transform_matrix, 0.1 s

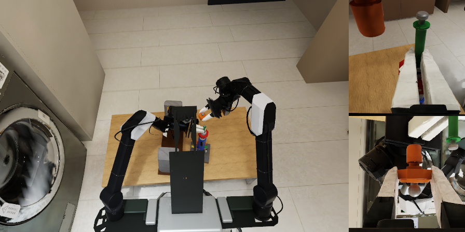R 352 -95 626, -15 71 -69, -97 -24 -4, 36. L 315 -94 549, -27 -96 -1, -96 27 0, 9. Camera -189 39 1439, 56 1 -83, -3 -100 -3
right matrix: 0.189 -0.971 -0.149 0.352 -0.662 -0.238 0.710 -0.095 -0.725 -0.035 -0.688 0.626; gripper: 0.036
left matrix: -0.007 -0.963 -0.269 0.315 -0.011 0.270 -0.963 -0.094 1.000 -0.004 -0.012 0.549; gripper: 0.009

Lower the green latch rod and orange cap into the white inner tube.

right matrix: 0.182 -0.970 -0.159 0.335 -0.666 -0.240 0.706 -0.100 -0.723 -0.023 -0.690 0.622; gripper: 0.000
left matrix: -0.007 -0.963 -0.269 0.315 -0.011 0.270 -0.963 -0.094 1.000 -0.003 -0.013 0.549; gripper: 0.000
